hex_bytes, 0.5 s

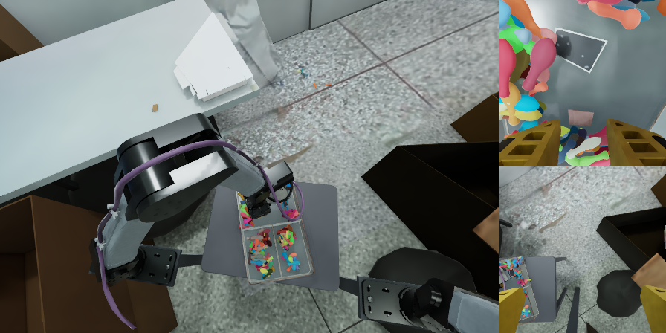R 382 244 178, 8 87 48, 99 -2 -14, 93. L -24 704 159, 0 100 1, 32 1 -95, 34. Camera 561, -6 92 38, 100 7 0

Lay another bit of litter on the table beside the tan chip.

8008008008008008000008027FE8028007FF8009F4
